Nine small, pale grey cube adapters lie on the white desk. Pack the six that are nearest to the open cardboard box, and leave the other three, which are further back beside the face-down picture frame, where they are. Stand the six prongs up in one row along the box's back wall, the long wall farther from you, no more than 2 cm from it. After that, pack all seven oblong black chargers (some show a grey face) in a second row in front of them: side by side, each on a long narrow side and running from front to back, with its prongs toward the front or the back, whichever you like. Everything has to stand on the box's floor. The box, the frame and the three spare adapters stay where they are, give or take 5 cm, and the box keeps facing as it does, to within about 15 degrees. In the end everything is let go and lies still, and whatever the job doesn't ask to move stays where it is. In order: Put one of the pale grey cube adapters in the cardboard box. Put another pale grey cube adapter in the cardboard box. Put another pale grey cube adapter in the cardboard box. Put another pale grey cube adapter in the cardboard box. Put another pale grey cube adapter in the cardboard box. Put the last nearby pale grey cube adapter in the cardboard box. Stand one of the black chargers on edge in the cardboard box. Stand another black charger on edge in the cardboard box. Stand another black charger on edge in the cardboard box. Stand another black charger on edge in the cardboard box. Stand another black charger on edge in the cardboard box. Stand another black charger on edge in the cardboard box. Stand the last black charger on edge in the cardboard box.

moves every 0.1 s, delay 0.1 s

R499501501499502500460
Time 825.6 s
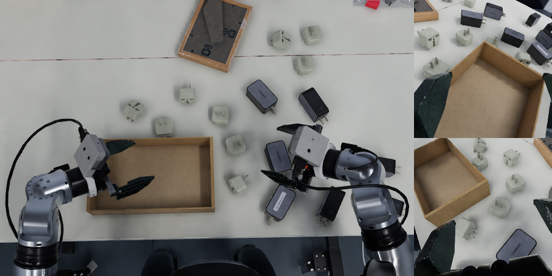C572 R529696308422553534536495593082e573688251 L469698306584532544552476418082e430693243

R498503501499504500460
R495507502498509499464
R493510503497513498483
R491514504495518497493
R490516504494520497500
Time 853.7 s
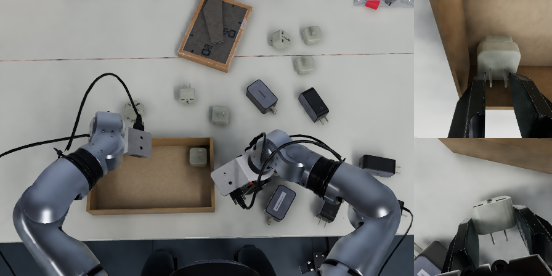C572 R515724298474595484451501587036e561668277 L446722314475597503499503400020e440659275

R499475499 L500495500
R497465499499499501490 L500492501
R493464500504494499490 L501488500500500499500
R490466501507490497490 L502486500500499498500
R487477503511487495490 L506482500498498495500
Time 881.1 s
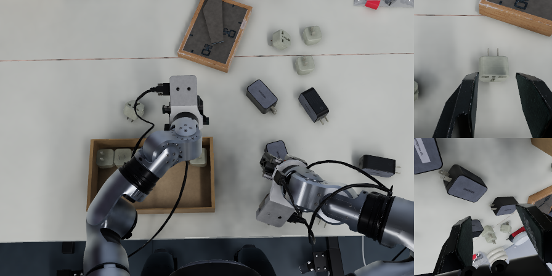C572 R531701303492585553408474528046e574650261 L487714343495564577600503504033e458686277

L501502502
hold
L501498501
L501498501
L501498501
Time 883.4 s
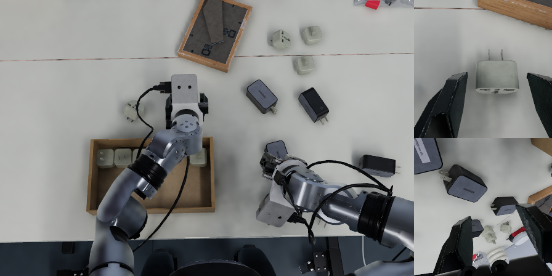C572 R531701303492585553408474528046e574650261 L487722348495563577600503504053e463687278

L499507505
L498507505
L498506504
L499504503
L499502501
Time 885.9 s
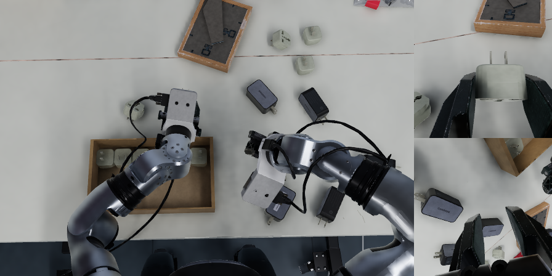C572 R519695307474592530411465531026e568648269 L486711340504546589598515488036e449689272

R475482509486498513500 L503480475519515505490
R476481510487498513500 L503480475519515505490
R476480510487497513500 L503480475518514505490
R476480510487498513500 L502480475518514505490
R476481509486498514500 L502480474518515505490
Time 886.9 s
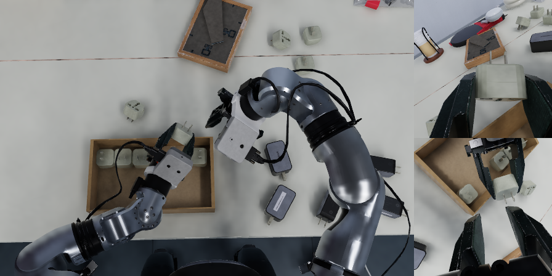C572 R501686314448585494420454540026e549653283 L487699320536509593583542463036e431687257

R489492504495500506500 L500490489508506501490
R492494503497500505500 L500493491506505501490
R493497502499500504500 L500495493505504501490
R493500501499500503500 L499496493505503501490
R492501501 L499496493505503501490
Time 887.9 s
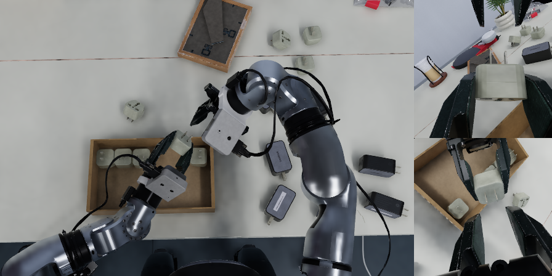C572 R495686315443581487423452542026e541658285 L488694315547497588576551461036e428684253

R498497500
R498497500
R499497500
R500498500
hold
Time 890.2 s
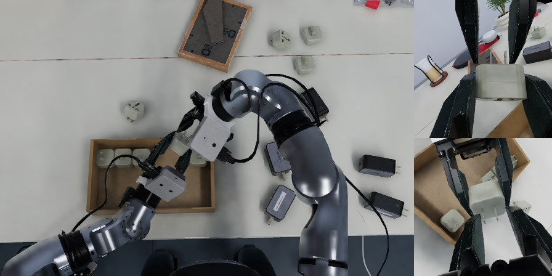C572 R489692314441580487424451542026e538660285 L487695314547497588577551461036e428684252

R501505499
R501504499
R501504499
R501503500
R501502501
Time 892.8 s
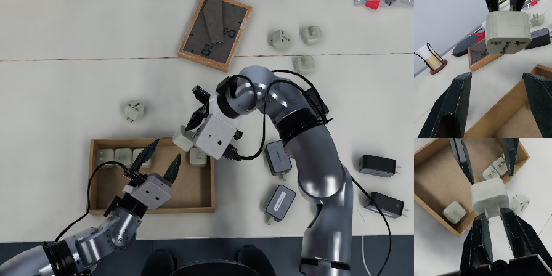C572 R492689315445583490422452539013e540657285 L480696311545507589576549457046e424677248

R498518498515495484490 L482516520478496501500
R499519500515496484490 L481517520478496501500
R498520500515496484490 L480517520478496502500
R498518501516496484490 L480517520478495502500
R498518501516495484490 L479517521478495502500
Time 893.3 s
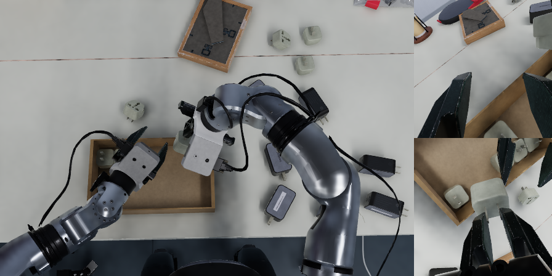C572 R490694313464593505410463523013e540652284 L473702319541533585577536448046e423672251

R498517501516495484490 L479518520478495501500
R498517502516495484490 L479517520478495501500
R498516502517495484490 L479516520478495502500
R497516502517495485490 L479516519478495502500
R498515503517496485490 L479518517478495502500
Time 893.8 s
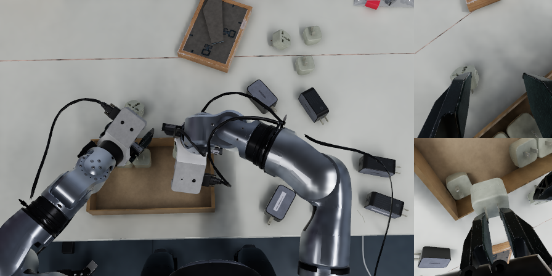C572 R488701312484596525402481508013e536649284 L466707329536558573579522443046e426670258

R499509504512498490490 L484514510484496501500
R501510505511498491490 L484512509486496501500
R501511505511498491490 L485509510488497501500
R500513504511497490490 L487508512488497501500
R501508504508498493490 L488506507492497502500
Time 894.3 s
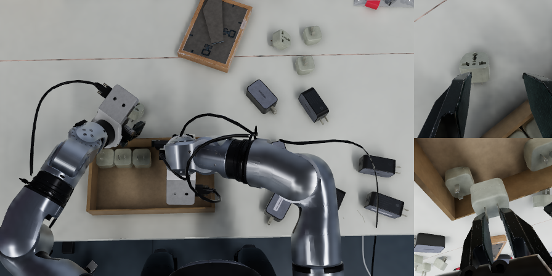C572 R486707311496592540400495501013e530649284 L461713334534573559581509442046e431670266

R502507505506500496490 L491505505494498501500
R503507505504500498490 L494502504496499501500
R502509504503500498490 L495501505496499501500
R502510503 L495501505496498501500
R501510503 L495501505496498500500
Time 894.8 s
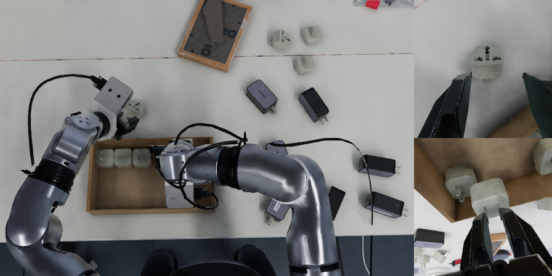C572 R486710311500589545400501500013e527651284 L458715336532578554582506443046e434669270

R502509504503500499490 L495500505496498500500
R501506504 L496499503
R501503504 L498499502
R501502503 L499498501
R501502503 L499498502
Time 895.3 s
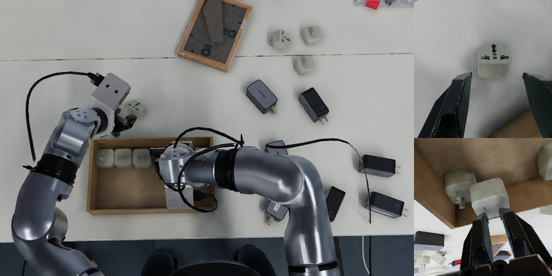C572 R486712311501589546400502500013e527652284 L456716337531580551583504445046e436669271

R501502503 L500498502
R501502503 L500498501
R501501502
hold
hold
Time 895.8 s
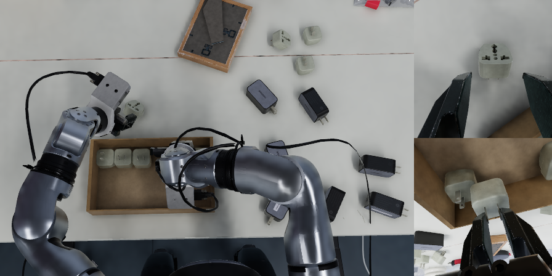C572 R487713312501588547400502499013e527653284 L456716337530581551583504445046e436669272

hold
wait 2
R500503500 L501505502500500500508
R500506501499500500490 L502510504501500500508
R500510501 L503515506501499499505
R500510501 L503517506
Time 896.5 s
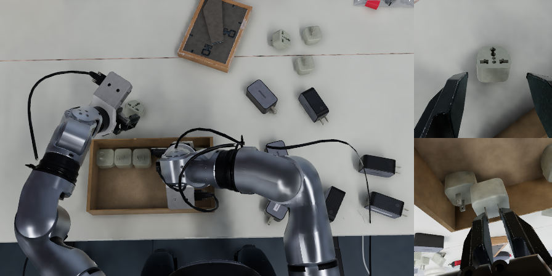C572 R487714312501589546400502499013e527653284 L458717338531580551583503445053e437670272

R500510501 L503516506
R501511499 L502514505
R501512497 L501511503
R502514495497500500490 L501510502
R503515495496500500490 L501510502
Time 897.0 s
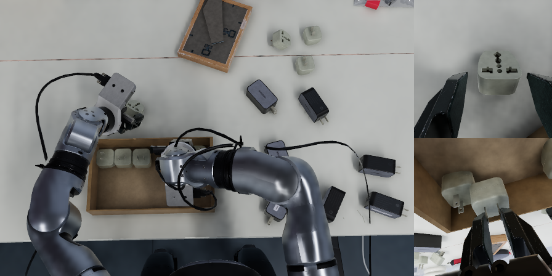C572 R486715314501587549400501500013e526654284 L458722340531580552584503446053e440673274

R503517493496499500490 L502511502
R504519492495499499490 L502510502
R505519491495499498490 L501508501
R505518491495499498490 L500506500
R505518490494499498490 L500504499
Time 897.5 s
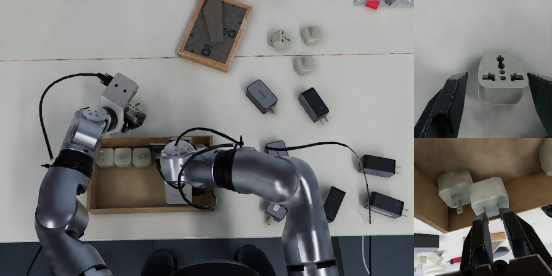C572 R486715315499586551400499501014e526655284 L459725341531579552584503446053e442674275

R505518489494499498490 L501504498
R505517489494499498490 L501504498
R505517489494499498490 L501503498
R505517489494499498490 L501502499
R505517489494499498490
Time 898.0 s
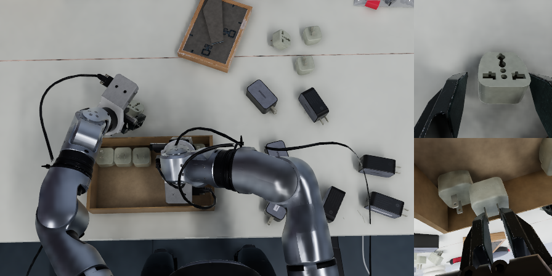C572 R485715315499586551400499501014e526655284 L459726341531580552584503446053e442675275

R505517489494499498490
R505517489494499498490
R505517489494499498490
R505517489494499498490
R505517489494499498490
R505517489494499498490
R500500500500500500490
hold
R501502499
R502504498
R502504498
R502502498
R502499497
R502496497500500500490
R502493497
R500493498
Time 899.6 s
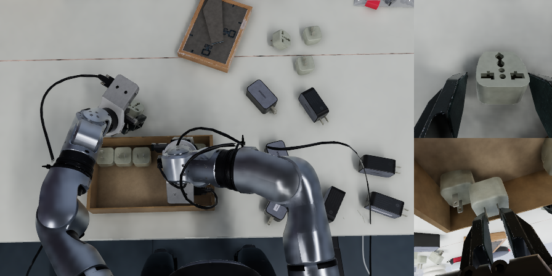C572 R486714315499586551400499500014e526655284 L459726341531580552584503446053e442675275

R499494499
R499497499
R499497500
R499497500
R499497500
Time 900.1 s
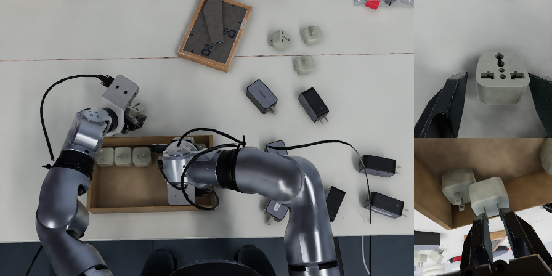C572 R486714315499586551400499500014e527654284 L459726341531580552584503446053e442675275

R499498500
hold
hold
hold
R497494498498500499490
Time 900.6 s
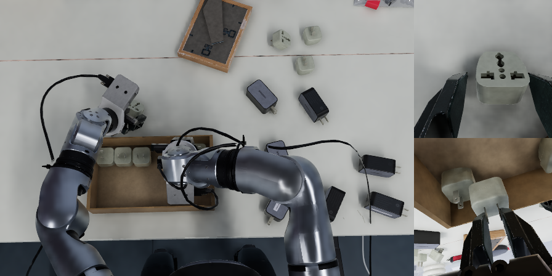C572 R486713315499586551400499500014e527653284 L459726341531580552584503446053e442675275

R493488496497500498490
R493492496496500498490
R494501496496500499490
R497507498
R497509498498500499490
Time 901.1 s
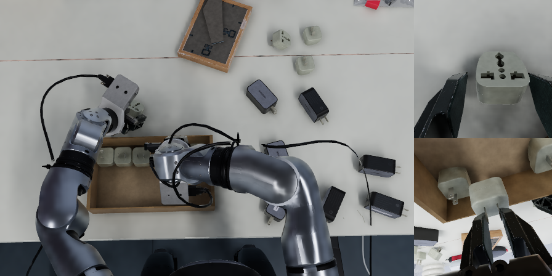C572 R484710313500588548400501500013e525652284 L459726341531580552584503446053e442675275

R498508498
R500506499
R502504500
R502504500
R502503500
R502504500
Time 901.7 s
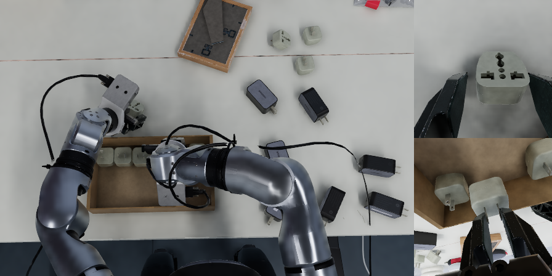C572 R483712313501588547400501500013e523654283 L459726341531580552584503446053e442675275

R501502500
R501501500
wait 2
R500503500
R500506500499499500490
R499511500
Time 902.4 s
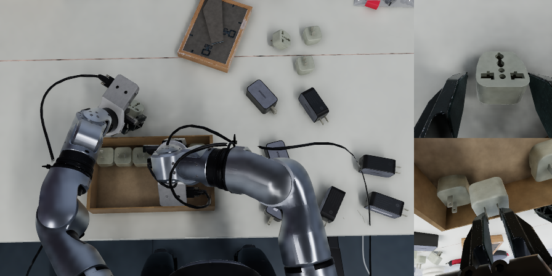C572 R483713313502588547400502500013e523654284 L459726341531580552584503446053e442675275

R499513501
R499512502
R500509503
R500505503
R502504503
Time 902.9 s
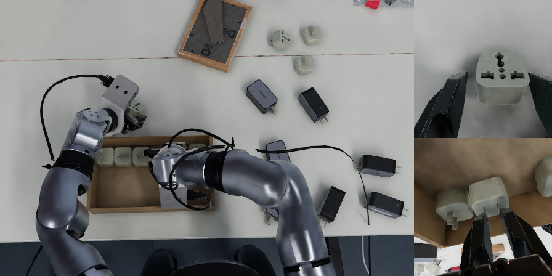C572 R483718312501589545400502499013e523657284 L459726341531580552584503446053e442675275

R504503502
R506504502
R507504501
R504503501
R502501501
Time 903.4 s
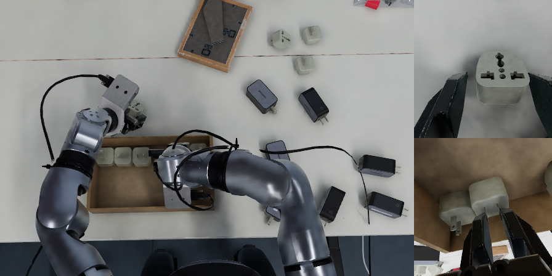C572 R485720313501589545400502500013e524658284 L459726341531580552584503446053e442675275

hold
hold
R500500501500500500514 L500500500500500500473
R500500501500500500507 L500500500500500500473
L500500500500500500483
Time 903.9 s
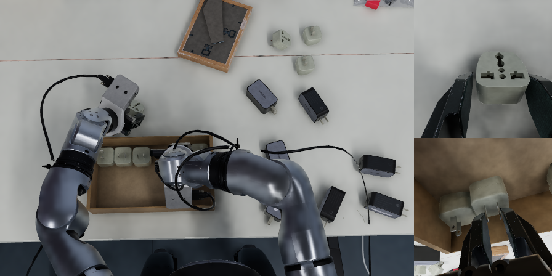C572 R485720313501589546400502500018e524658284 L459726341531580552584503446039e442675275

L500500500500500500491
L500500500500500500491
L500500500500500500491
hold
R500499500 L500493500
R500498499 L501486499499500499490
R500491499 L504478496497501495490
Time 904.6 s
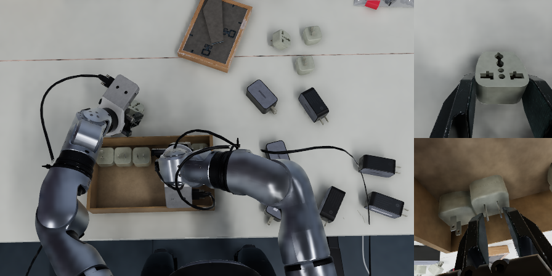C572 R485720313501589546400502500020e525658284 L459725341531580551584503445036e442674275

R500484499 L507475493495501490490
R501476497502500508500 L511476490493502486490
R503473493502499515500 L514477488492502484490
R503477491504498521500 L515479487491502483490
R498482489505496522500 L514480487491502482490
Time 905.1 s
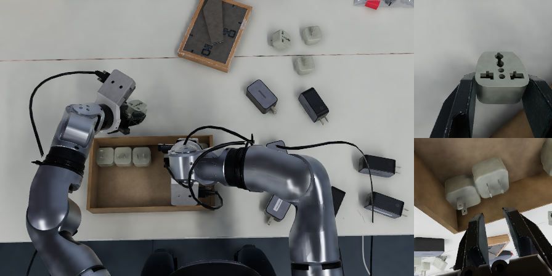C572 R488713313493588547400492501020e532654285 L463717337544579543581486443036e440670275

R497486488506496523500 L514481487491502481490
R498487489505497524500 L513481488491501481490
R499486489506497524500 L513481488491501482490
R498485490506497524500 L513480488491502482490
R498484489506496524500 L514480488491502482490
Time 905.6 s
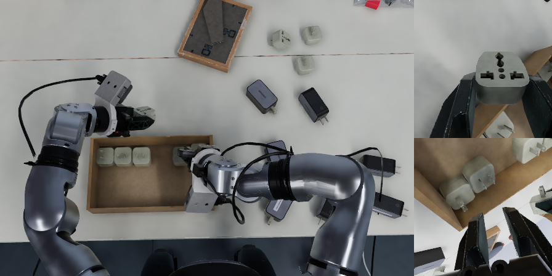C572 R491708310464577552409459498020e548654283 L469712331564570531572459444036e440669275

R499484489506496524500 L514480488491502482490
R499483489507496524500 L515481487491502481490
R499483489507496524500 L516480487491502481490
R500484489506496524500 L515480487490502481490
R501484489506496524500 L514481487490502481490
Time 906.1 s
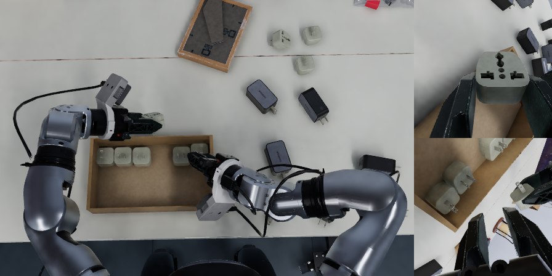C572 R493704307442559556426433493020e559659279 L474706326579557521559438448036e440669275

R501484489506497524500 L514482487490502481490
R501483489506497524500 L514481486490502481490
R501483489506497524500 L515481486490502481490
R502482489506496524500e512518485 L515480486490502481490
R502482489507496525500e510518485 L514479487491502481490
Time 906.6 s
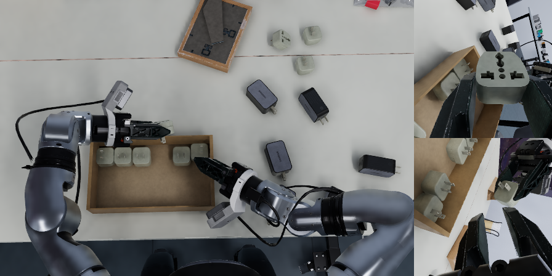C572 R496700303423529557456411486020e568666272 L480700320593536511537417458036e440670275

R503480490507497525500 L514479487491502481490
R500484493506498516500 L509484492494501486490
R501485494505498516500 L509484492494501487490
R501485494505498519500 L510483491494502486490
R498488496503498517500 L509485491494502487490
